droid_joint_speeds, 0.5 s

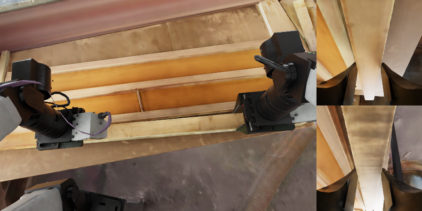R joints 15 94 56 -47 -1 90, 271 -118 48, 8 4 -100, -96 -25 -9, 40. L joints 21 68 34 -51 -1 96, 155 330 44, 7 4 -100, -96 -25 -7, 40. Camera 56 -5 572, 39 17 -91, 20 -98 -10

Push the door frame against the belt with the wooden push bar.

[0.00, 0.01, 0.01, 0.00, 0.00, 0.00, 1.00, -0.01, 0.02, 0.01, 0.01, -0.02, -0.01, 1.00]
